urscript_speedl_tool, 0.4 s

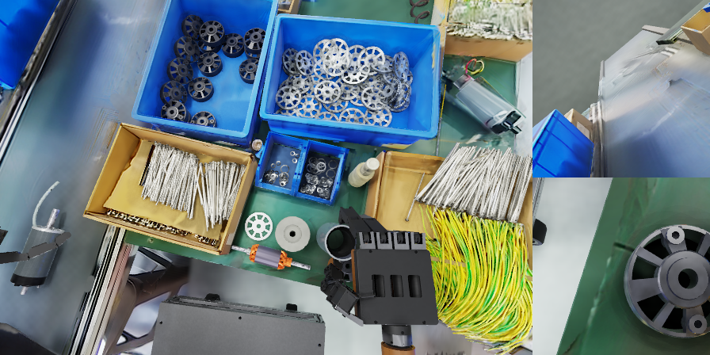R 120 633 -6, -31 94 13, -59 -8 -81, 48, tips -88 -68 153, -122 -144 146, -85 -150 150, -37 -91 43, -19 -109 35. L -633 591 87, 8 38 92, 100 -1 -8, 151, tips -94 46 167, -183 207 115, -160 232 111, -37 91 43, -18 109 36. Camera 766, -7 97 23, 100 7 0

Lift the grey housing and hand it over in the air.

speedl(in_tool([-0.017, 0.004, -0.048, 0.00, 0.00, 0.00]), a=5) # right
rq_move(181) # right
set_thumb([0.000, 0.000, 0.000]) # right
set_index([0.000, 0.000, 0.000]) # right
set_middle([0.000, 0.000, 0.000]) # right
set_ring([0.000, 0.000, 0.000]) # right
set_little([0.000, 0.000, 0.000]) # right
speedl(in_tool([0.000, 0.000, 0.000, 0.00, 0.00, 0.00]), a=5) # left
rq_move(0) # left
set_thumb([0.000, 0.000, 0.000]) # left
set_index([0.000, 0.000, 0.000]) # left
set_middle([0.000, 0.000, 0.000]) # left
set_ring([0.000, 0.000, 0.000]) # left
set_little([0.000, 0.000, 0.000]) # left
